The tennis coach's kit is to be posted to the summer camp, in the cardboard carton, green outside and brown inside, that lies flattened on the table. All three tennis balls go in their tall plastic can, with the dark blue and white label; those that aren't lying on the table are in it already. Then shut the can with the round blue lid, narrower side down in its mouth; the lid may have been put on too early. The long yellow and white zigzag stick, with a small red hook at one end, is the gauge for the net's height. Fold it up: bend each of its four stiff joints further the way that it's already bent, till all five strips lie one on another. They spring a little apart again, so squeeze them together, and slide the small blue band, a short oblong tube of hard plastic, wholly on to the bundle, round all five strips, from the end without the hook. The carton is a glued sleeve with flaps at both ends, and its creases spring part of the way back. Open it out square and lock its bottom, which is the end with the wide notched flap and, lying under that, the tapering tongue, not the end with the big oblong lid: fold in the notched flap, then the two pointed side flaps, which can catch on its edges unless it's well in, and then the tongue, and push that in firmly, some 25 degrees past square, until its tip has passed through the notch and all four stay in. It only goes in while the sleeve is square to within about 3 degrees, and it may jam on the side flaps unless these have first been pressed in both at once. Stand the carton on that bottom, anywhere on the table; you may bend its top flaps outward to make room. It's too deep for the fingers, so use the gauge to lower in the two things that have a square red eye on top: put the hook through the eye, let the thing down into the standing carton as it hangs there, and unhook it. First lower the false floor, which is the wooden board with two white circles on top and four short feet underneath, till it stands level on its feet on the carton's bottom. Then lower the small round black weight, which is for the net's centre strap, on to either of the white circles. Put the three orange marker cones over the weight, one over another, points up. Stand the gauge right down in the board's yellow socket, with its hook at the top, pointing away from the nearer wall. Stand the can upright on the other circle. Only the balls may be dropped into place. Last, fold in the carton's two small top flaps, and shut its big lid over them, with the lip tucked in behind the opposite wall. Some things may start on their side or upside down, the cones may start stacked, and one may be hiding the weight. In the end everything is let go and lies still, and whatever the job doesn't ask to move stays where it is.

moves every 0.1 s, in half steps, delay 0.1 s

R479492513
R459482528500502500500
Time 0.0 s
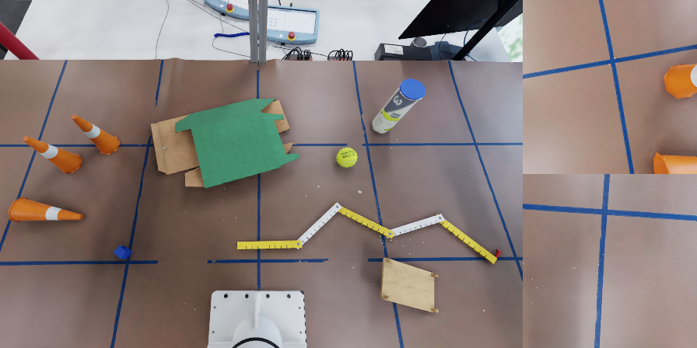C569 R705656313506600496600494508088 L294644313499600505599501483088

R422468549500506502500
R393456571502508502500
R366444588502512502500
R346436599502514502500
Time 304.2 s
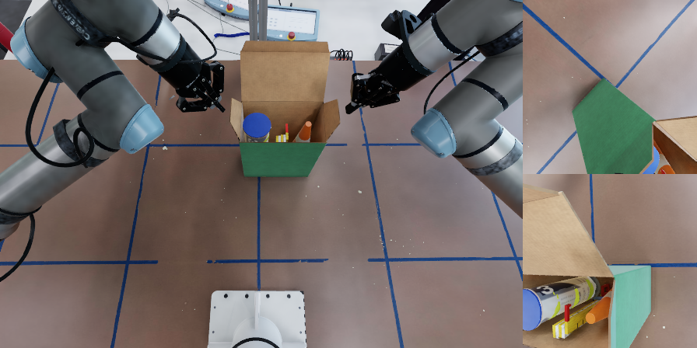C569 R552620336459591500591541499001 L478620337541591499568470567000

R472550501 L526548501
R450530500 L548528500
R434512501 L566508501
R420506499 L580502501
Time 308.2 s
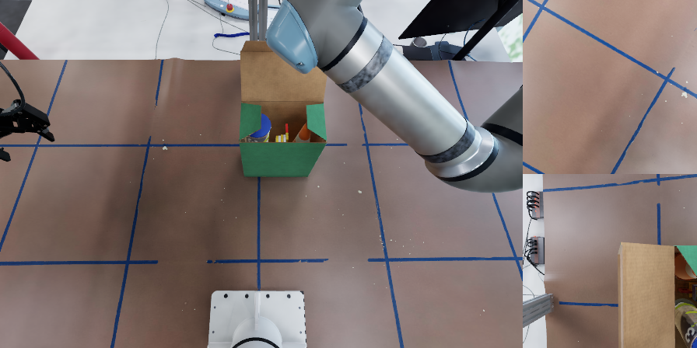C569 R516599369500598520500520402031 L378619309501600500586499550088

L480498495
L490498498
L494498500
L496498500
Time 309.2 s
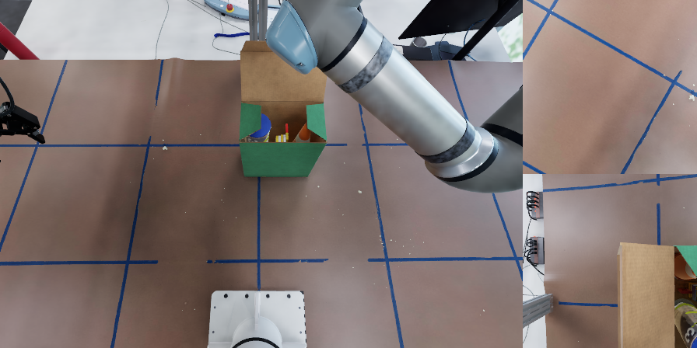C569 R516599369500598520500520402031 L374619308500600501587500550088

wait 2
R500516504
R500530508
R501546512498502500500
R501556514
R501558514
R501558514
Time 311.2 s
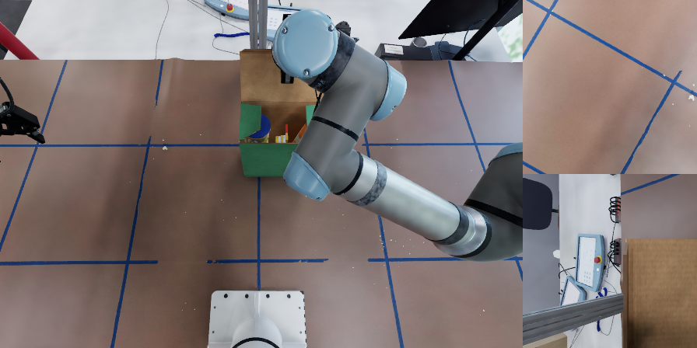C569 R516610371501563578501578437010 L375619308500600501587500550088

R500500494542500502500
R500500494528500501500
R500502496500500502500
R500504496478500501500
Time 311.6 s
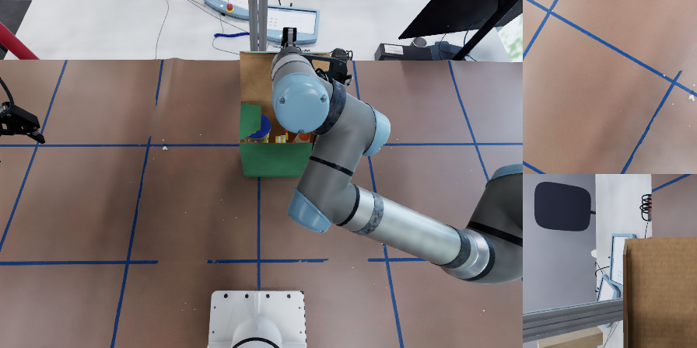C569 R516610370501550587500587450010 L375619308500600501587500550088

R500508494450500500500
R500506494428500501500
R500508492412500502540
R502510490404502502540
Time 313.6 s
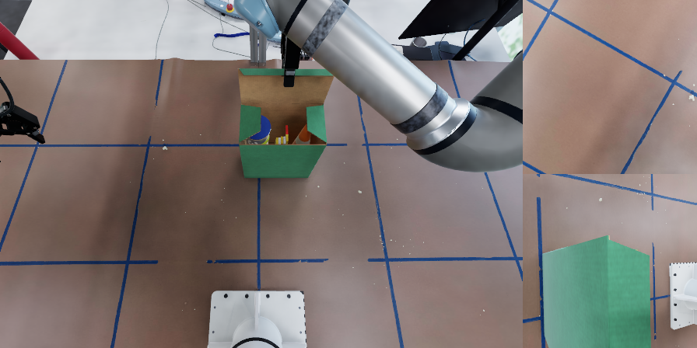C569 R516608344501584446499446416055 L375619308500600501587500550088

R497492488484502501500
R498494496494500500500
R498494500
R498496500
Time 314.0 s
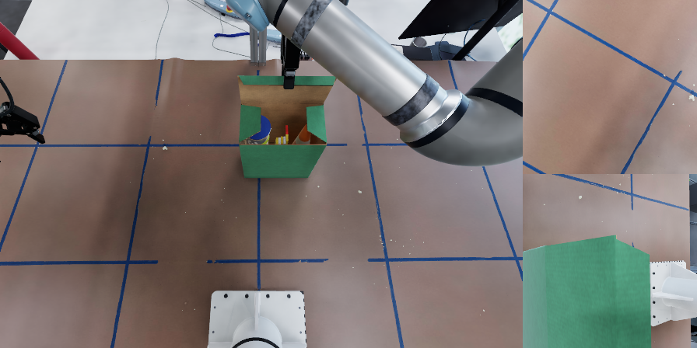C569 R516608342500581441499441419055 L375619308500600501587500550088

R498496502
R500496502
R498496502
R498496500
R498496500
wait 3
R498502500492500500500
R500506500486500501500
R500512500486500501500
R500516498486500501500
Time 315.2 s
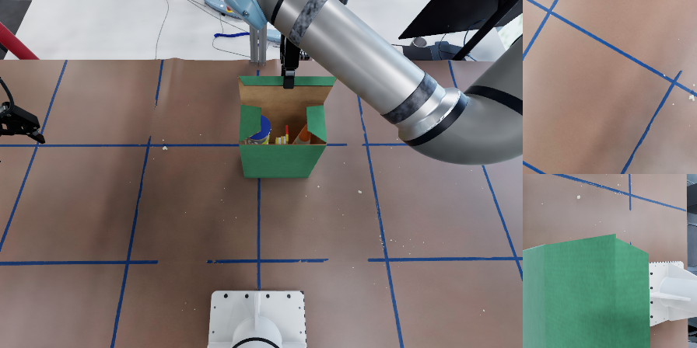C569 R516608342500579438499438421055 L375619308500600501587500550088

R500520498498500500500
R498520498508500500500
R498524498514500501500
R500528500520500501500
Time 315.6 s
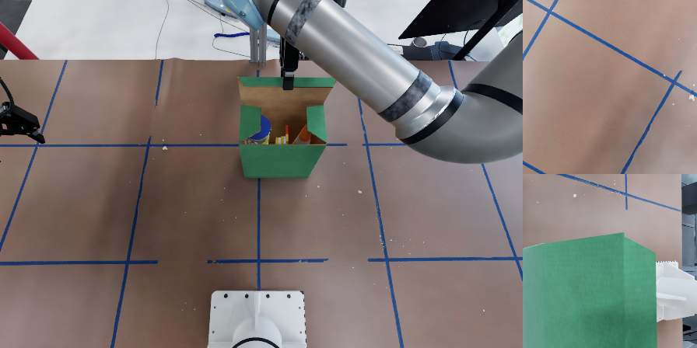C569 R515609342500578438500438422055 L375619308500600501587500550088

R502530502514500499500
R502532504508500500500
R502528502
R502522502
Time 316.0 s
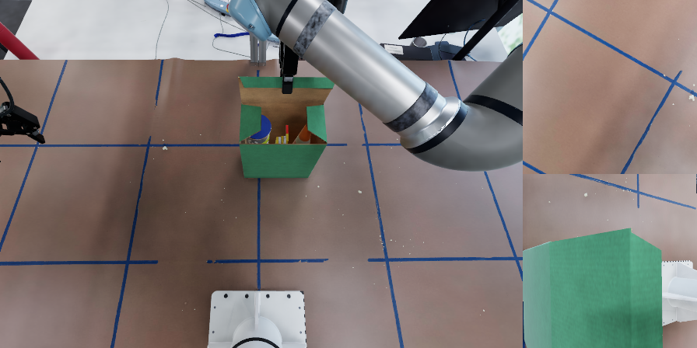C569 R515612343500582443500443418055 L375619308500600501587500550088

R500500500
hold
hold
hold
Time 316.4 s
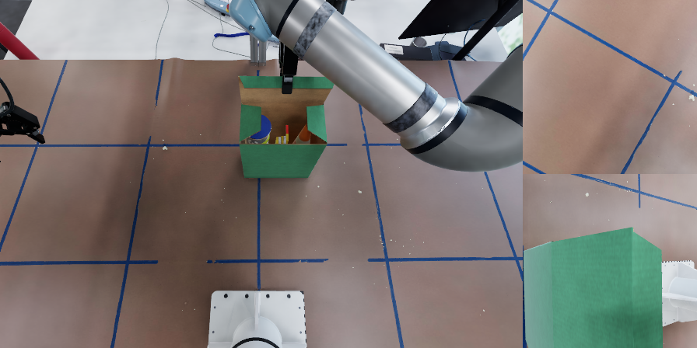C569 R515612343500582443500443418055 L375619308500600501587500550088

hold
hold
hold
hold
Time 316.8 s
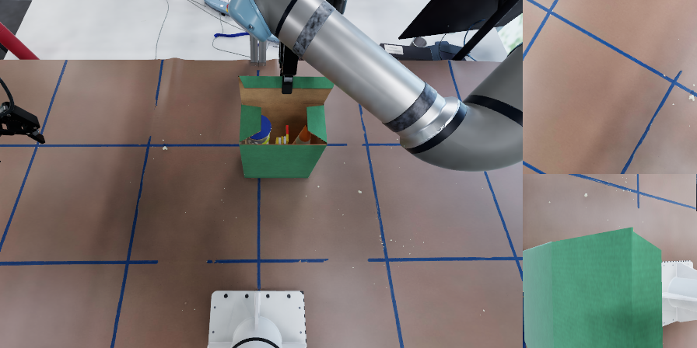C569 R515612343500582443500443418055 L375619308500600501587500550088

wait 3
R502502500504500502470
R504504500508500502470
R504508500512500501470
R504512500514500501490
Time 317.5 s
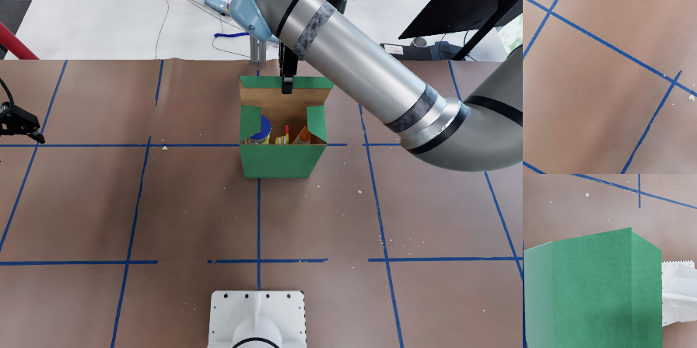C569 R515612343500583444500444417053 L375619308500600501587500550088

R504518500514500499473
R504522500512500499475
R504526500510500500478
R502526502508500500492
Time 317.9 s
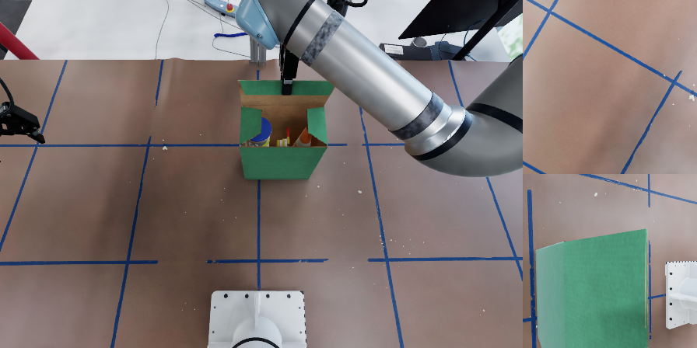C569 R515613343500586449500449414031 L375619308500600501587500550088

R502528502504502500495
R502528500
R502528500
R502528500
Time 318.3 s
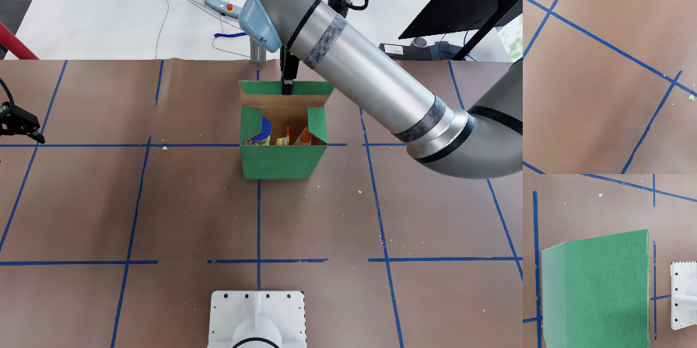C569 R516613344500587451500451413029 L375619308500600501587500550088

R500528500
R500528500
R500526498
R500500500500500500490
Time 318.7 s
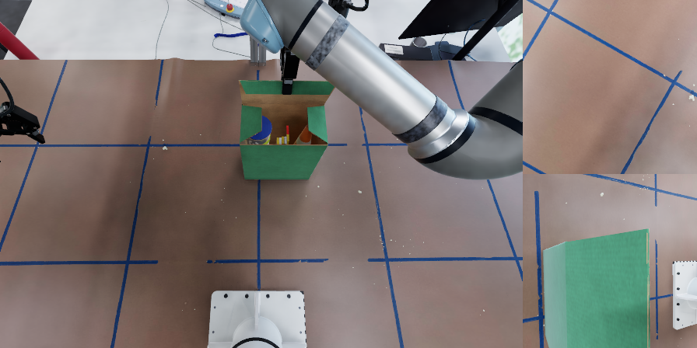C569 R516613344499588452500452412029 L375619308500600501587500550088

R500500500
R500498500
R500496500
hold
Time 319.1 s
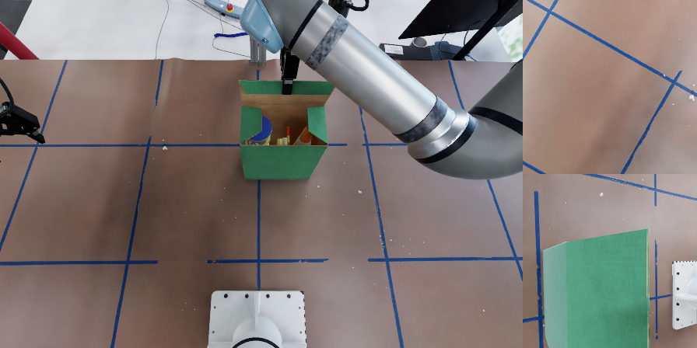C569 R516613344499588452500452412028 L375619308500600501587500550088

hold
hold
hold
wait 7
R502498494502500500519
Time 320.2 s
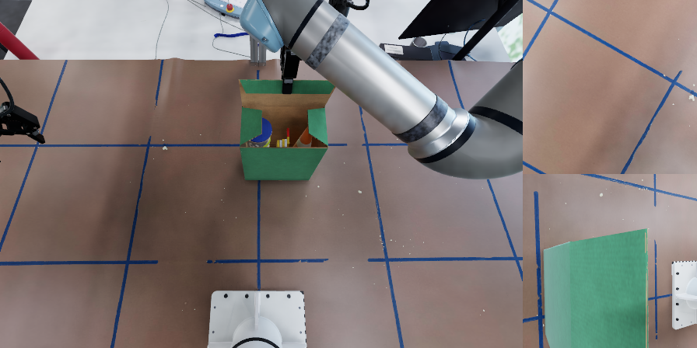C569 R516613344499588452500452412026 L375619308500600501587500550088

R503496486504500500519
R503494484510500500519
R505494482516500497520
R503494484522500499508
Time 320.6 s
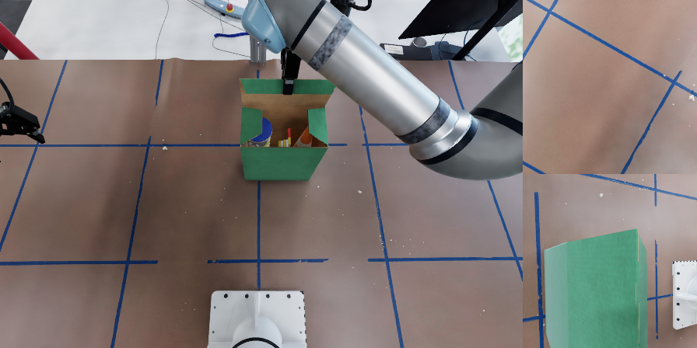C569 R516612343499589454500454411041 L375619308500600501587500550088

R501492486526500499500
R500494490522500499500
R500496494516500499500
R500500496510500500500
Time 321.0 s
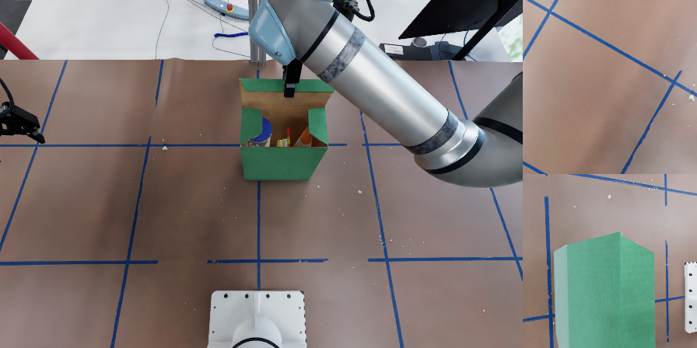C569 R516611341500593462500462407045 L375619308500600501587500550088

hold
R500502498
R500504498
R500504498
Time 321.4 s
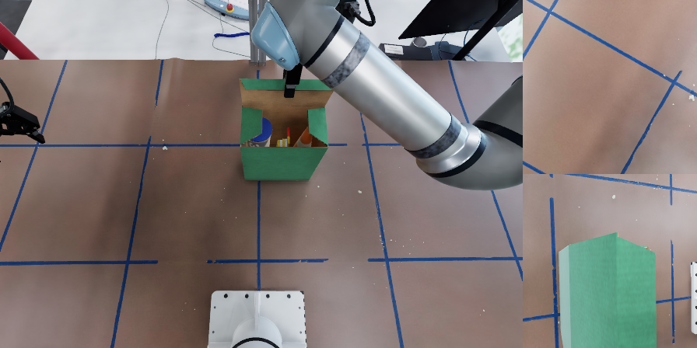C569 R516610341500594465499465406045 L375619308500600501587500550088

R498504498
R498504498
R498504498
R498504498
R498504498
R500504498
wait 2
R500494498496498500500
R502486498492498500500
R502480500484498501500
R502474502476500499500
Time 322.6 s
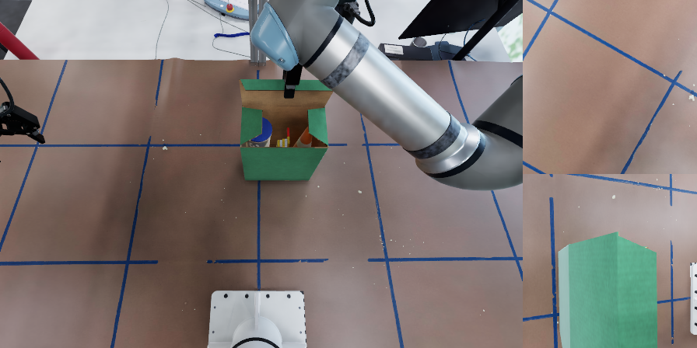C569 R516610341500593464500464407045 L375619308500600501587500550088

R502474508470500499500
R500474508466500499500
R500476510466500499500
R500478510466500501500
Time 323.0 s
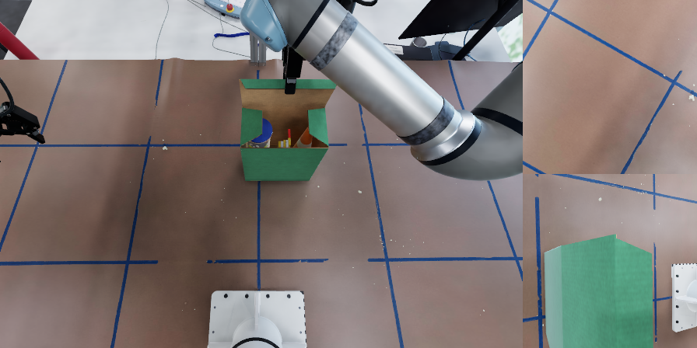C569 R517608341501588452500452412045 L375619308500600501587500550088

R500482508474502501500
R500486506482502501500
R500490504490502500500
R500492502
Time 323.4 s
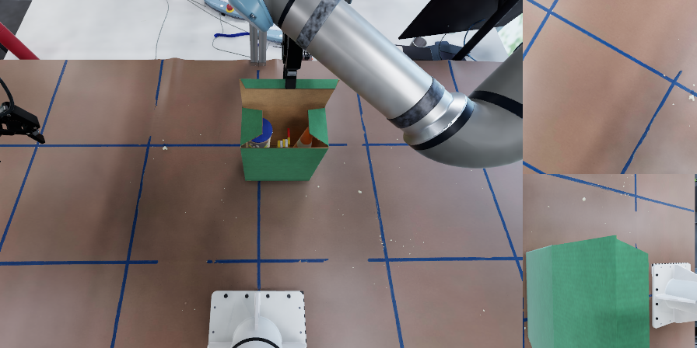C569 R517606342500582443500443418045 L375619308500600501587500550088

R500494502498500500490
R500496502500500500490
R500496502500500500490
R500496502
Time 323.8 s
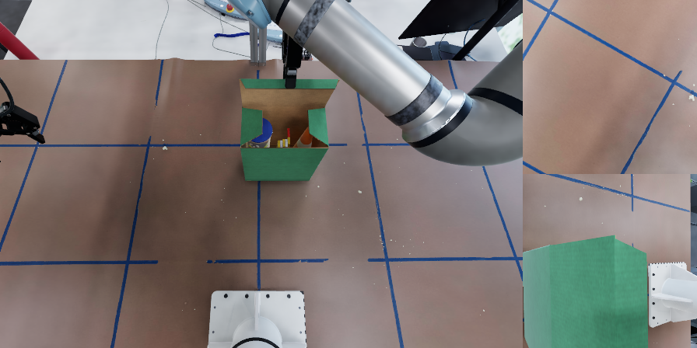C569 R517606342500581442500442419040 L375619308500600501587500550088

R500496502
R500496502
R500496502
R500496502
R500496502
hold
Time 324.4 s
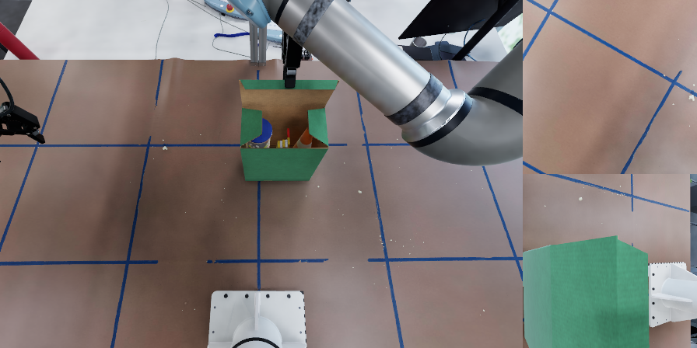C569 R516606342500581442500442419035 L375619308500600501587500550088

hold
R500506502504500500500
R500514502510500502500
R500520502510500502500
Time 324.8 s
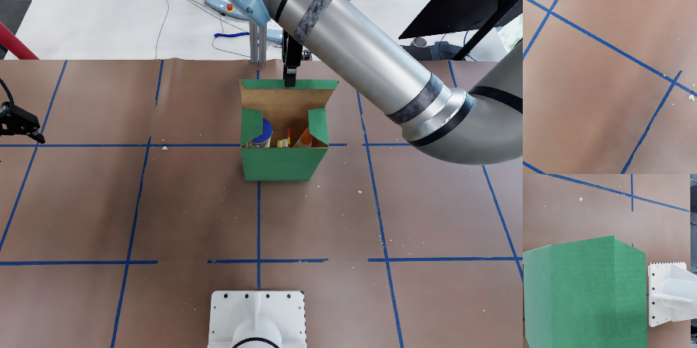C569 R516605342500582443500443418035 L375619308500600501587500550088

R502528502510500500500
R502532500508500500500
R500534498506500500500
R500532496510500500500
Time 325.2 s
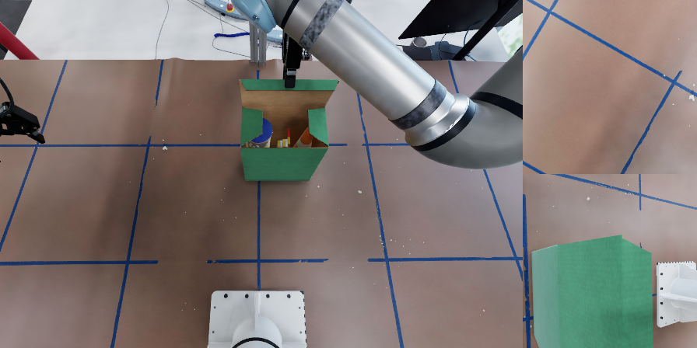C569 R516608343500585447500447415035 L375619308500600501587500550088

R500528494516500499500
R500522492524500499500
R500516490530500501500
R501512488534500501490
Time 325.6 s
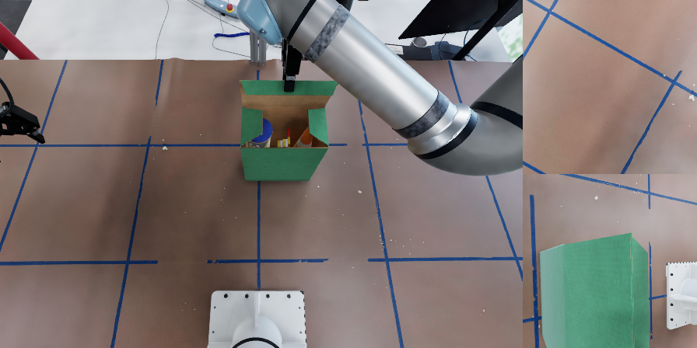C569 R516610343500588453500453412035 L375619308500600501587500550088

R501510488538500500490
R501508488540500500490
R501506488540500500490
R499506488540500500500
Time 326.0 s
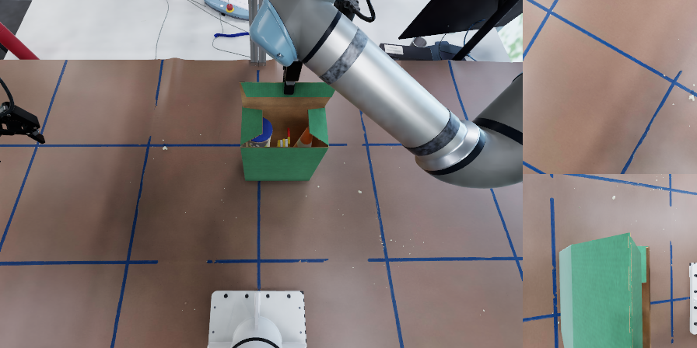C569 R516610342500594466500466406025 L375619308500600501587500550088

R499506488540500500500
R499506488540500500500
R499504488540500500500
R499504488540500500500
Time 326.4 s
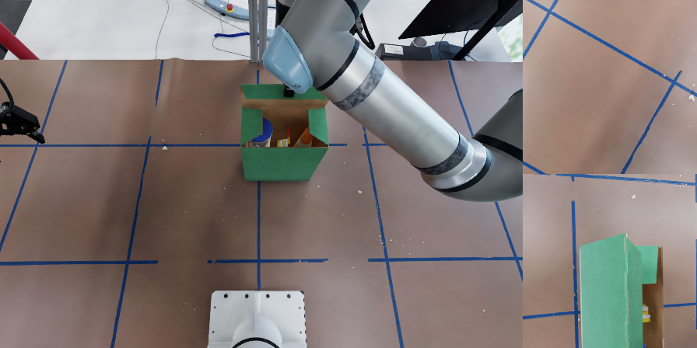C569 R517610341500599485500485401025 L375619308500600501587500550088

R499504488538500500500
R500504490528500501500
R500504492520500499500
R500504494510500500500
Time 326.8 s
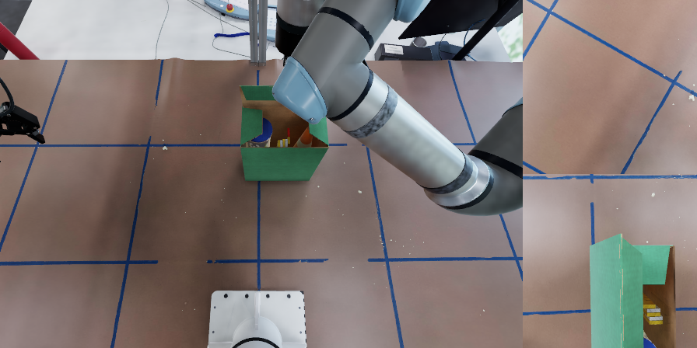C569 R517610340500600499500499400025 L375619308500600501587500550088

R500504494
R500506496
R500506496
R500506496
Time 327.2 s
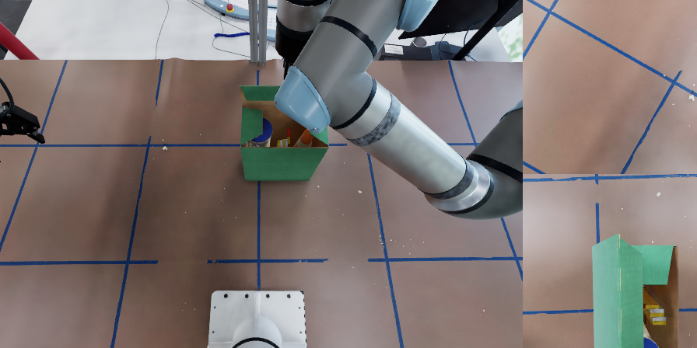C569 R517610340500600501500501400025 L375619308500600501587500550088

R500506496
R500506496
R500506496
R500504496
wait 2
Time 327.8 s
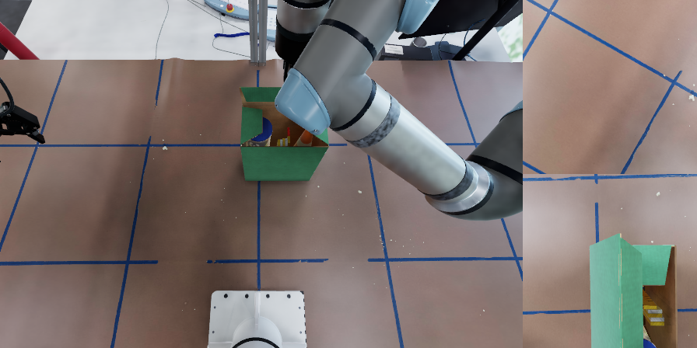C569 R516611339500600501500501400025 L375619308500600501587500550088

hold
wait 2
R499508486514500501500
R501516470528500501500
R500530456542500500500
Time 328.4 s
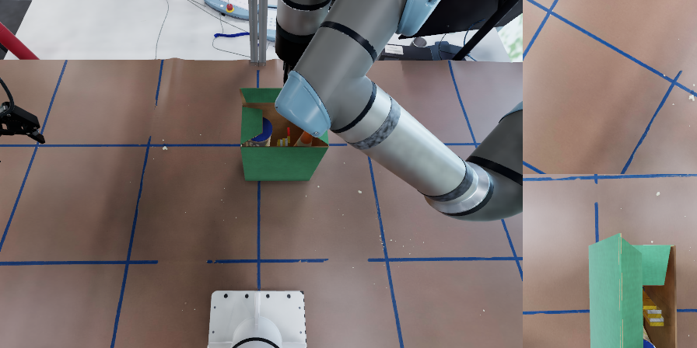C569 R516611338500600504500504400025 L375619308500600501587500550088

R500538444552500500500
R500548442558500500500
R500552442560500501500
R500558446562500501500
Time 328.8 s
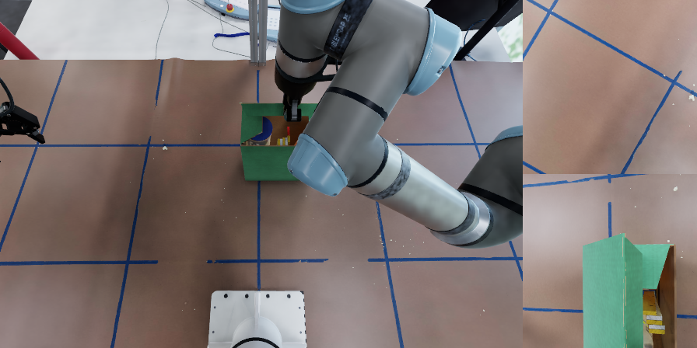C569 R517617332501597526501526403025 L375619308500600501587500550088

R500562450562500501500
R500562458558500502500
R498560464554500502500
R499544476540500502500
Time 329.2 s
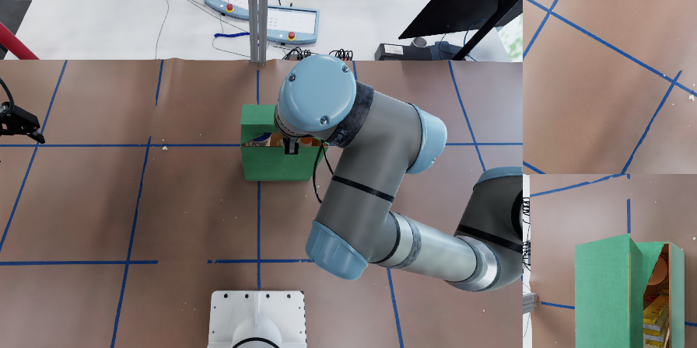C569 R517624327501589546501546411025 L375619308500600501587500550088

R499528484526500501500
R500514492514500501500
R500506496506500502500
hold
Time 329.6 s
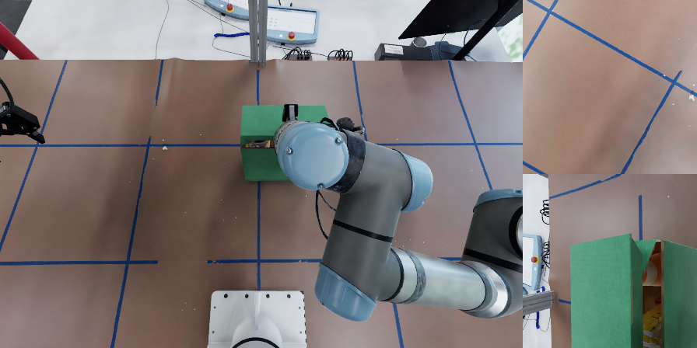C569 R516628324500582558500558418025 L375619308500600501587500550088

hold
hold
hold
hold
